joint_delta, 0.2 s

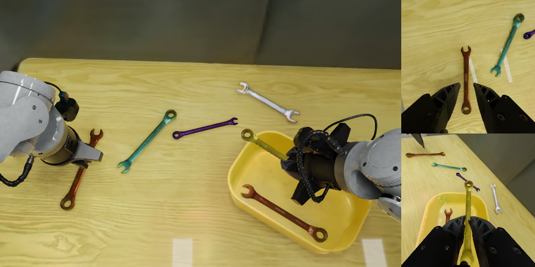R joints -31 -17 10 -124 63 42 0, 398 -141 114, 44 40 -80, 79 -59 14, 11. L joints -3 -31 26 -99 -125 48 35, 429 254 52, 16 -5 -99, -27 -96 1, 26. Camera 105 19 805, 45 0 -89, -1 -100 0

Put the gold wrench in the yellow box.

R497597482474432442583489 L500500500500500500500501
